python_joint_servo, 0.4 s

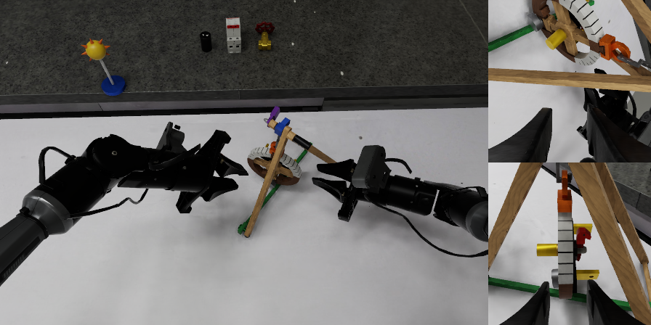R joints -11 107 -49 -91 -65 43, 378 -188 122, 46 82 -34, 87 -48 2, 24. L joints -26 102 -75 -58 44 -28, 345 -18 196, 21 -73 -65, 49 -50 71, 26. Camera 91 -23 710, 48 -2 -88, -5 -100 0
right.servo_j([-0.201, 1.868, -0.858, -1.587, -1.129, 0.753])
right.gripper.move(0.024)
left.servo_j([-0.446, 1.777, -1.308, -1.004, 0.773, -0.494])
left.gripper.move(0.026)

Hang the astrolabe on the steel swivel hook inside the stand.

right.servo_j([-0.245, 1.844, -0.848, -1.639, -1.172, 0.776])
right.gripper.move(0.025)
left.gripper.move(0.025)
